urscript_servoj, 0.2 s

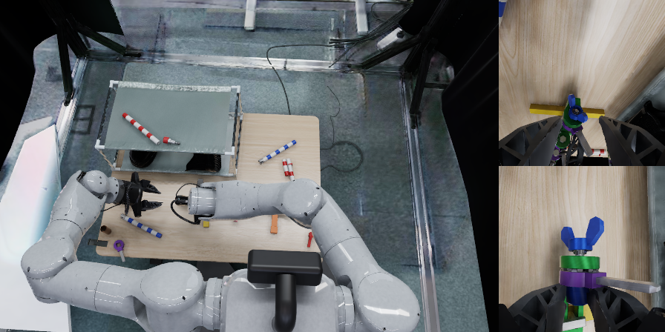R joints -18 -113 -32 -58 77 43 -7, 349 259 57, 27 28 -92, 96 -2 28, 21. L joints 40 -11 -5 -73 143 17 57, 341 381 107, 16 -59 -79, 97 24 2, 34. Camera -23 53 1304, 38 2 -92, 5 -100 0
servoj([-0.3222, -1.9685, -0.5521, -1.0116, 1.3474, 0.7493, -0.1255]) # right
rq_move(188) # right
servoj([0.6913, -0.1866, -0.0839, -1.2659, 2.4972, 0.2957, 0.9983]) # left
rq_move(145) # left

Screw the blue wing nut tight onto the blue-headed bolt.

rq_move(228) # right
servoj([0.6555, -0.1818, -0.0913, -1.3635, 2.7012, 0.3143, 0.9466]) # left
rq_move(148) # left
